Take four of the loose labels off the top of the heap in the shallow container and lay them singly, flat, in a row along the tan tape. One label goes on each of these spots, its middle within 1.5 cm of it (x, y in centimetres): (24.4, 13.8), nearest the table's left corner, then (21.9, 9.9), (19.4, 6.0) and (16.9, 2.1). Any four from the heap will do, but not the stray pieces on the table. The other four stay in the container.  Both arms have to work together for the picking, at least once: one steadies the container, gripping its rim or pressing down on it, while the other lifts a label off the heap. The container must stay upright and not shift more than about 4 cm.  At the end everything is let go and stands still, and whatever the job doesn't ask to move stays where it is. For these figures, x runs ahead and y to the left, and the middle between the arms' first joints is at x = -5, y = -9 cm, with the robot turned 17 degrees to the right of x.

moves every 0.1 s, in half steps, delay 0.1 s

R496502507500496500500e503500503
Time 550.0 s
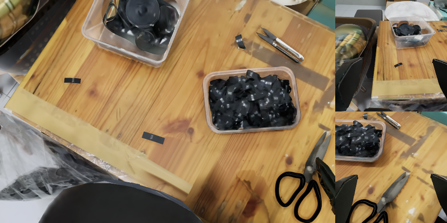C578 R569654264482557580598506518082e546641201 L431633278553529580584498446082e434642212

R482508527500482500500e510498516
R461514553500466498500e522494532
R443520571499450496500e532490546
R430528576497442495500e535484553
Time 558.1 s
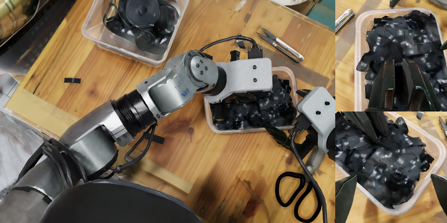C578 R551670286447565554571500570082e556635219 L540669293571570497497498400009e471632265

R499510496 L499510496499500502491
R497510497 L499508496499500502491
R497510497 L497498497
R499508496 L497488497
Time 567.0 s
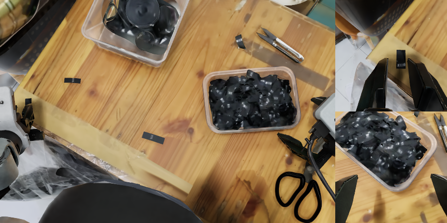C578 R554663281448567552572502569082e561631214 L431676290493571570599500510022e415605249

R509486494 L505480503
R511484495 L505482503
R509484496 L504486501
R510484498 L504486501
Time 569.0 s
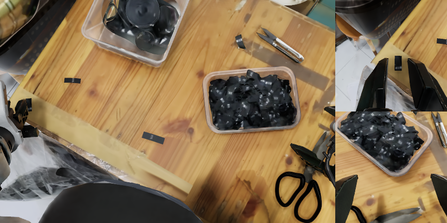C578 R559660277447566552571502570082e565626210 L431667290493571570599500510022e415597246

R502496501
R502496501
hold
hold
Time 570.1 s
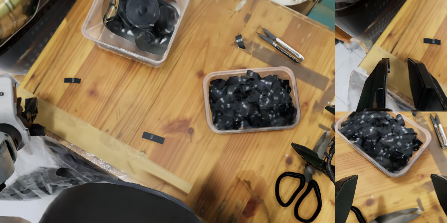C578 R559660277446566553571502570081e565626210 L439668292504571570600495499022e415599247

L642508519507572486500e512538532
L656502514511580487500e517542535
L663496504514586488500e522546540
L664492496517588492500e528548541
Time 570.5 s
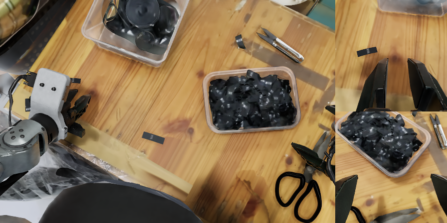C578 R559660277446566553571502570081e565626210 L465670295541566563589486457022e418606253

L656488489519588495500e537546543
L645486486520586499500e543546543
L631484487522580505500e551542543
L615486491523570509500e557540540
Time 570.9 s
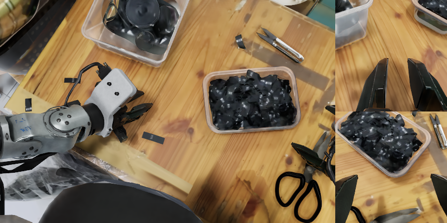C578 R559660277446566553571502570081e565626210 L494668291572559536553488416022e424615261

L600484499521560511500e561536539
L587482504520550514500e564532534
L575480511516542515500e567526529
L565478515512532516500e566522525
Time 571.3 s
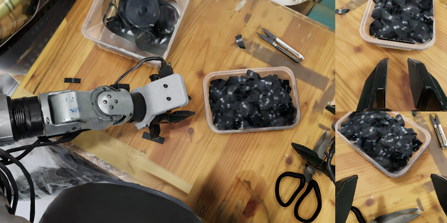C578 R559660277446566553571502570081e565626210 L513667287578561513517498402022e435621267

L556478518508524515500e565516521
L547476515503516514500e561512516
L539476515500510510500e554508512
L533476511498506509500e549504509
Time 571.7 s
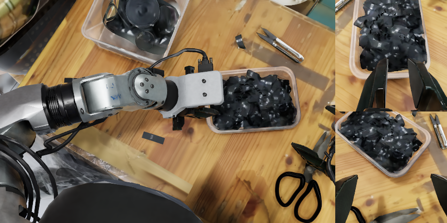C578 R559660277446566553571502570081e565626210 L522665287574567502502501400022e446625270

L527476508498504507500e541502507
L522478507e532500505
L516482506500500502500e521498503
L512484507e513496503
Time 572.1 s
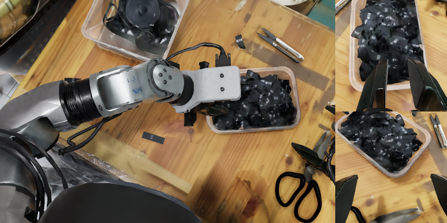C578 R559660277446566553571502570081e565626210 L527663287570571497498498400022e453626271

L510486506
L509486504
L511484504
L511484504
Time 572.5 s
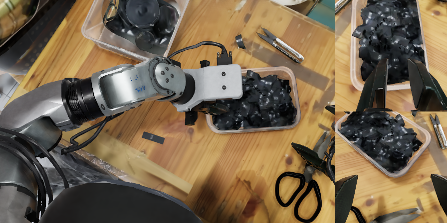C578 R559660277446566553571502570081e565626210 L527663288569572497499497400022e454626271

L509488502
L504494501
L502496501
hold
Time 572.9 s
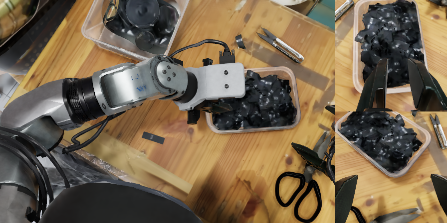C578 R559660277446566553571502570081e565626210 L528661288570571498498498400022e454626272

hold
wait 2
L501510498500504500494
L501522496500506500494
L499530496
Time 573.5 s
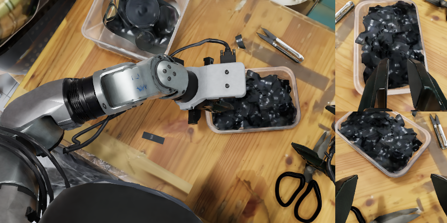C578 R559660277446566553571502570081e565626210 L528661288571571497498499400020e454626272

L497532497498504500500
L497530497498504500500
L497528497499504502500
L497526495499504502500
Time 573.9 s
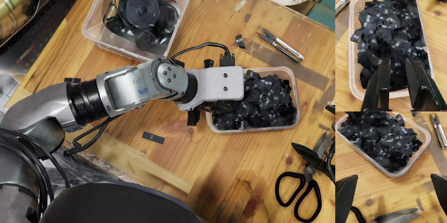C578 R559660277446566553571502570081e565626210 L528665288571570495495499400017e455627271

L497520495
L497520495
L497520495
L497518497
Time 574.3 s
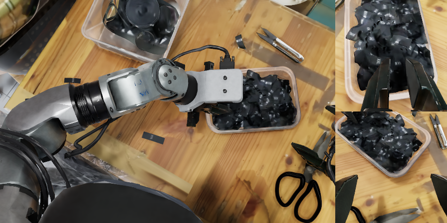C578 R559660277446566553571502570081e565626210 L529668288571570494493499400017e455628270

L497512497
L497510497
L497508495498502500483
L497508495498500500483
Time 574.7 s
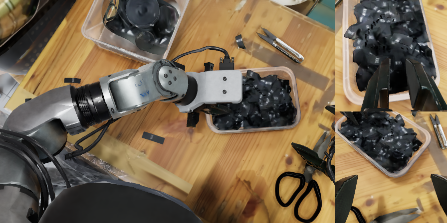C578 R559660277446566553571502570081e565626210 L529669288571570494493499400013e455628270

L497508495499500502491
L495506497499500502491
L497506497499500502491
L498492499
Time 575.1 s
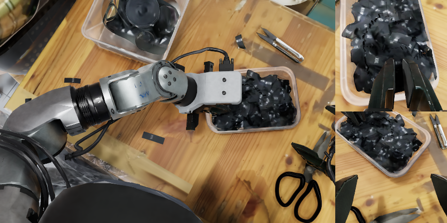C578 R559660277446566553571502570081e565626210 L528669287571570494493498400009e455628270

L498478499
L500468498
L502466501
L505476503
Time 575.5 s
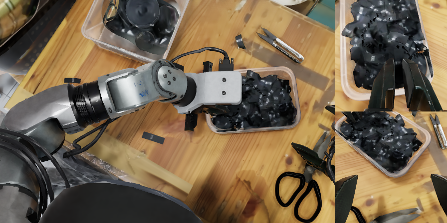C578 R559660277446566553571502570081e565626210 L528667287569572493492497400009e454627271

L503484503
L505488505
L505490503
L505490505
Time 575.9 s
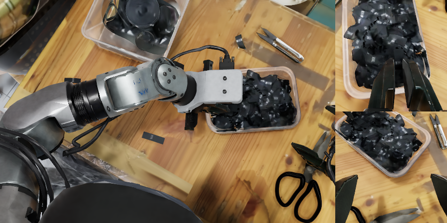C578 R559660277446566553571502570081e565626210 L528666287569572493493497400009e454627271

L505490503
L505492503
L502496501
hold
hold
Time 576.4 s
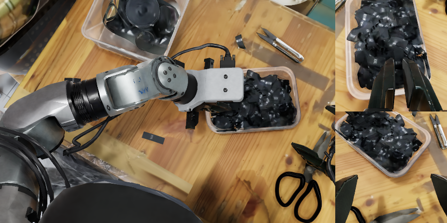C578 R559660277446566553571502570081e565626210 L528665287570571493493498400009e454627271

hold
Le498502499
L501498496497496495491e495508495
L502498493493490489491e491518488
L502500489488484484491e485530479
L498496492485478481491e481538472
L493492496484472477491e477542462
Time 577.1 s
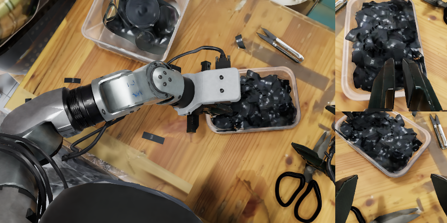C578 R559660277446566553571502570081e565626210 L528665286575566495499493400009e452630268

L484490502482464476491e471546456
L472490511482458476491e469546446
L458492520482450478491e467544438
L439496527483444481491e464542428
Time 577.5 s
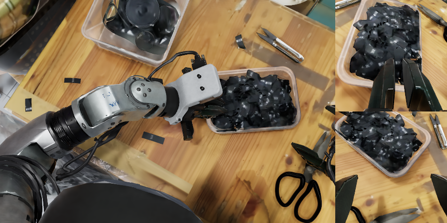C578 R559660277446566553571502570081e565626210 L524664287583555507521480404009e447638260

L417504532484440485491e461536423
L397510533486436491491e461530415
L378516531489432498491e460522411
L362522523489432507491e462512408
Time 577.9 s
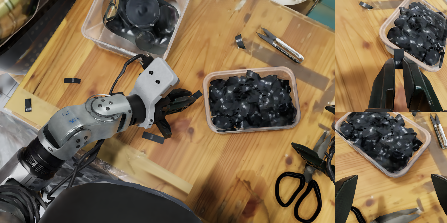C578 R559660277446566553571502570081e565626210 L508667293579551534554469422009e440644245

L348524510491434513491e464502408
L341524497492436518491e468494409
L338520483493440524491e470486410
L344514474494446528491e474480418
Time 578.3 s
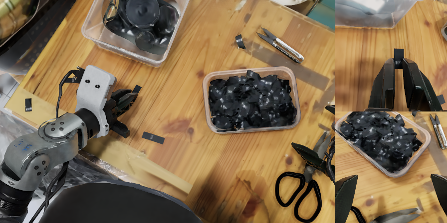C578 R559660277446566553571502570081e565626210 L480672295554559560584472453009e434645229

L351508464493452530491e478474425
L367502458493458532491e480472433
L384498456495466530491e484472442
L408496458494474526491e488474451
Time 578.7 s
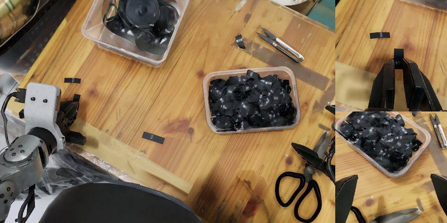C578 R559660277446566553571502570081e565626210 L454672291522568570597487482009e430641217

L431496463494482520491e491478463
L459498473495490514491e494484475
L481504480496496507491e496490484
L496508484495500503491
